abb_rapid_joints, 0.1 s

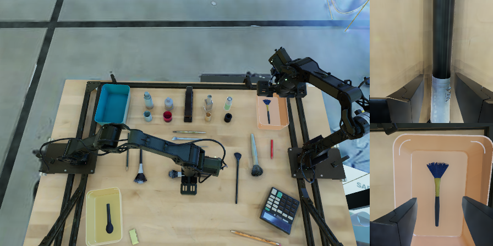R joints -62 86 60 -56 4 28, 258 -342 116, 16 -1 -99, -2 -100 0, 43. L joints -6 134 104 -60 -1 -6, -57 15 20, 0 0 -100, -100 1 0, 28. Camera -297 22 1046, 41 1 -91, 2 -100 0
T_ROB_R: MoveAbsJ [-61.9,85.9,60.5,-55.7,4.4,27.7], vmax, fine, tool0;
T_ROB_R: g_MoveTo 42.8;
T_ROB_L: MoveAbsJ [-6.4,133.9,104.4,-60.4,-0.6,-6.0], vmax, fine, tool0;
T_ROB_L: g_MoveTo 28.0;

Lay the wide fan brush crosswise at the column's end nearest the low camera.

T_ROB_R: g_MoveTo 43.5;
T_ROB_L: MoveAbsJ [-6.3,132.1,105.7,-63.3,-0.6,-5.8], vmax, fine, tool0;
T_ROB_L: g_MoveTo 37.6;
